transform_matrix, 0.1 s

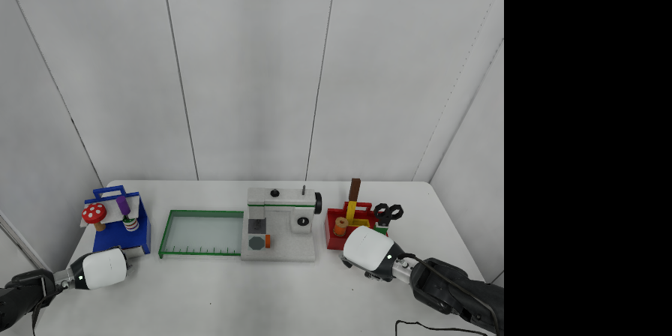R 412 -252 119, 0 0 -100, 59 81 0, 32, tips -60 125 174, -54 181 166, -41 122 106, -59 127 97, -85 124 93. L 471 388 26, 63 14 -76, 22 -98 0, 0, tips -7 143 179, -6 161 175, 5 124 115, 24 130 113, 45 130 116. Camera 9 5 828, 74 1 -67, 0 -100 -1
right matrix: -0.805 0.593 -0.001 0.412 0.593 0.805 -0.002 -0.252 -0.001 -0.003 -1.000 0.119; gripper: 0.032; thumb: -0.060 0.125 0.174; index: -0.054 0.181 0.166; middle: -0.041 0.122 0.106; ring: -0.059 0.127 0.097; little: -0.085 0.124 0.093
left matrix: 0.747 0.215 0.630 0.471 0.163 -0.977 0.141 0.388 0.645 -0.002 -0.764 0.026; gripper: 0.000; thumb: -0.007 0.143 0.179; index: -0.006 0.161 0.175; middle: 0.005 0.124 0.115; ring: 0.024 0.130 0.113; little: 0.045 0.130 0.116

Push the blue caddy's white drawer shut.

right matrix: -0.805 0.594 -0.002 0.412 0.594 0.805 -0.001 -0.252 0.000 -0.002 -1.000 0.119; gripper: 0.036; thumb: -0.060 0.126 0.174; index: -0.054 0.180 0.166; ring: -0.058 0.127 0.097
left matrix: 0.747 0.207 0.632 0.478 0.161 -0.978 0.130 0.385 0.645 0.004 -0.764 0.024
